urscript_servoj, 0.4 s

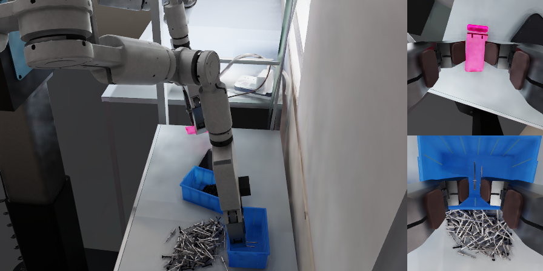R joints 12 94 -30 -73 -77 -61 -115, 582 -152 19, 17 2 -99, 10 -100 0, 28. L joints 14 67 139 100 -69 -126 93, 419 272 43, 15 6 -99, 38 -92 0, 27. Camera 615 -937 830, -12 82 -55, 99 15 0
servoj([0.2057, 1.6379, -0.5314, -1.2708, -1.3512, -1.0567, -1.9988]) # right
rq_move(185) # right
servoj([0.2527, 1.1775, 2.4336, 1.7471, -1.2012, -2.1920, 1.6246]) # left
rq_move(187) # left

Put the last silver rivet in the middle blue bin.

servoj([0.2850, 1.6137, -0.4962, -1.3206, -1.3052, -1.1032, -1.9977]) # right
servoj([0.1691, 1.2486, 2.5125, 1.6269, -1.2290, -2.0772, 1.9680]) # left
rq_move(190) # left
